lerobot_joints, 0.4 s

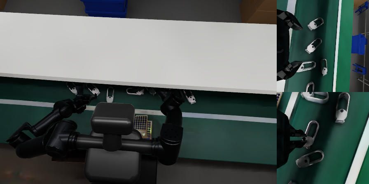R joints -46 -13 59 -59 -107 70 -62, 411 -59 67, 0 1 -100, 34 -94 -1, 12. L joints 27 59 -8 -129 83 31 50, 329 301 133, 57 5 -82, 9 -100 0, 106. Camera 4 -113 1311, 30 4 -95, 7 -100 -2
{"right_j1.pos": -46.2, "right_j2.pos": -12.8, "right_j3.pos": 58.6, "right_j4.pos": -59.4, "right_j5.pos": -106.6, "right_j6.pos": 70.4, "right_j7.pos": -61.6, "right_grip.pos": 12, "left_j1.pos": 27.4, "left_j2.pos": 58.6, "left_j3.pos": -7.6, "left_j4.pos": -128.8, "left_j5.pos": 82.8, "left_j6.pos": 31.1, "left_j7.pos": 49.7, "left_grip.pos": 99}

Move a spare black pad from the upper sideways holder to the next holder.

{"right_j1.pos": -47.2, "right_j2.pos": -12.4, "right_j3.pos": 60.6, "right_j4.pos": -58.8, "right_j5.pos": -107.3, "right_j6.pos": 69.2, "right_j7.pos": -60.6, "right_grip.pos": 7, "left_j1.pos": 27.4, "left_j2.pos": 58.6, "left_j3.pos": -7.6, "left_j4.pos": -128.8, "left_j5.pos": 82.8, "left_j6.pos": 31.1, "left_j7.pos": 49.7, "left_grip.pos": 100}
